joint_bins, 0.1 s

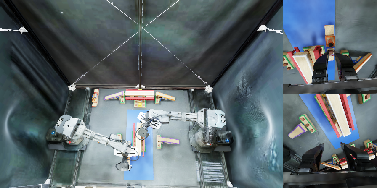R joints -9 9 1 0 76 -70, 61 -61 172, 1 5 -100, 47 88 5, 50. L joints -17 16 10 -1 64 72, -111 78 82, -1 0 -100, -1 100 0, 13. Camera -248 -11 1233, 45 0 -89, 1 -100 1

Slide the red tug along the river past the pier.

128 128 128 128 128 128 188 134 126 131 128 127 134 0
